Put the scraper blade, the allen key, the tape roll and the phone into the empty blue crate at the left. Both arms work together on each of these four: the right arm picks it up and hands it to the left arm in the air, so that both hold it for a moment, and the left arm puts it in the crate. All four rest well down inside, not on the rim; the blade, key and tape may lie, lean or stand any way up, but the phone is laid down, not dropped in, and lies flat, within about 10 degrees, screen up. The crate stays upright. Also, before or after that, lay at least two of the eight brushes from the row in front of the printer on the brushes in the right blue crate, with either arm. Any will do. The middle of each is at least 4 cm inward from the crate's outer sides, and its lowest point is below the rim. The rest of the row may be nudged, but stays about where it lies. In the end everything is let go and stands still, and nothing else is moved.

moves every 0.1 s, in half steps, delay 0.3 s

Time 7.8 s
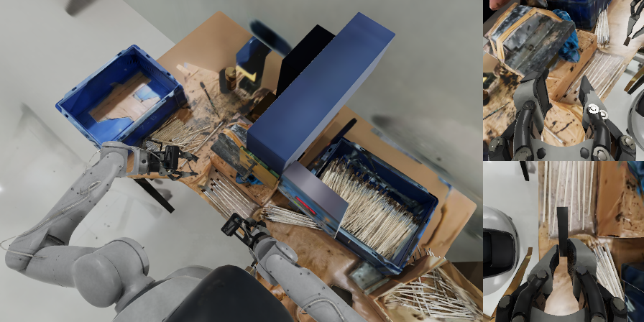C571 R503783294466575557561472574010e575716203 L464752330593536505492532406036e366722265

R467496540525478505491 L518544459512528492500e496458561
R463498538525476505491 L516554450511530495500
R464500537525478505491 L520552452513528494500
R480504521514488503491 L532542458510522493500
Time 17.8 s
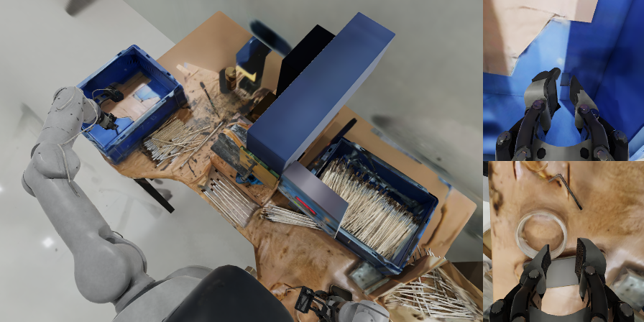C571 R558785230467593516543500590032e586688153 L379786388509598518580503440011e385688310

hold
L499498503
L499498503
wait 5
R498522504 L501498502500500500520
R497546507 L500498500500500500520
R496552501 L500500500500500500515
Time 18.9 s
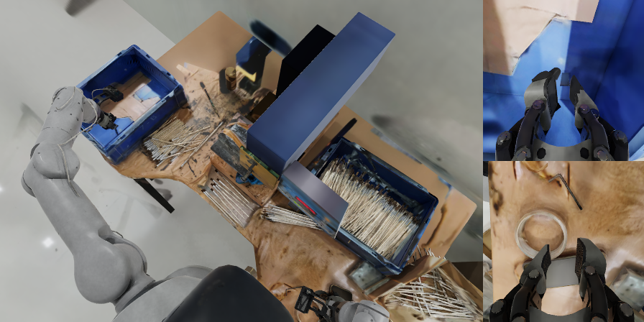C571 R558785230467593516543500590032e586689153 L379785388509598518580503440011e385688310

R495548496
R497540495 L500490500502500499500
R497532495 L501480502505500497500
R498518497498498501468 L508470504508500494500
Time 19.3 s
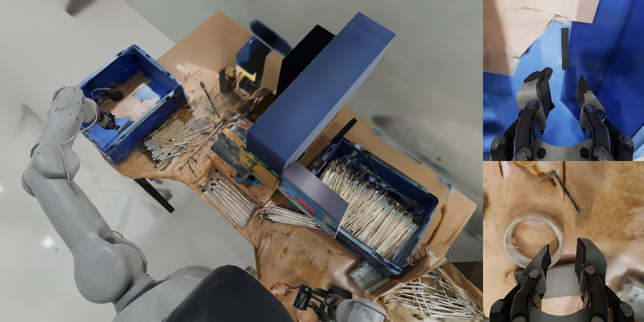C571 R558793232467593517543499590032e587691156 L379785388509598518580503440029e384688309

R498508497498498501468 L512462506509500492500
R498504497498500501481 L517452510511500488500
R496502498498500501491e501490509 L512448511512500489500
R496502498498500501491e501488509 L512446511512498489500
